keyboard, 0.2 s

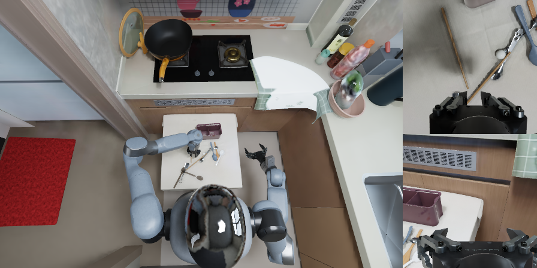R 352 1214 371, -24 56 79, 96 0 29, 103. L -48 1321 320, -5 99 -16, 96 0 -27, 26. Camera 1416, 1 94 35, 100 -1 0

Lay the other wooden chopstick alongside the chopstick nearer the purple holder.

L> d3 f1 s6 i2 e5 z2
